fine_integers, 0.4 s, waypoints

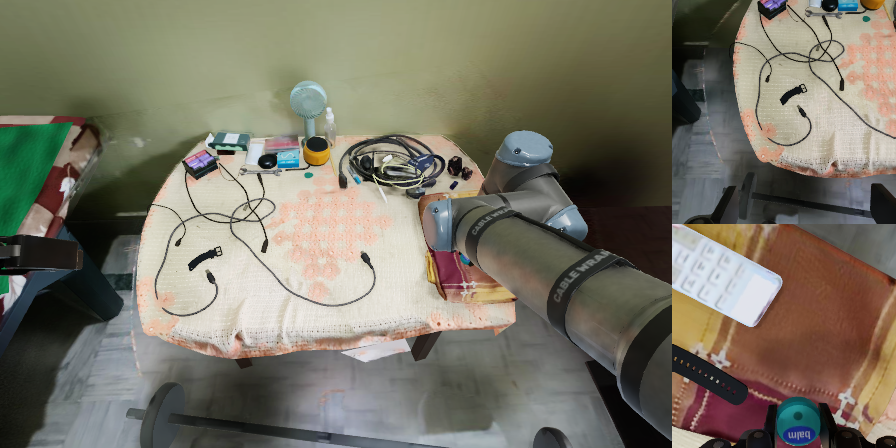R 582 -326 75, 0 0 -100, -92 -40 0, 31. L 374 310 421, 48 -2 -88, 0 -100 2, 88. Camera 146 -4 762, 62 -3 -79, -4 -100 0
58176,-32649,7471,26311,-17157,-11,3134,37365,30994,42135,30240,134,7731,8756

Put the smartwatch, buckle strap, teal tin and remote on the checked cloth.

56577,-38159,7521,25439,-18412,-34,3,37366,30995,42138,30240,135,7732,8760
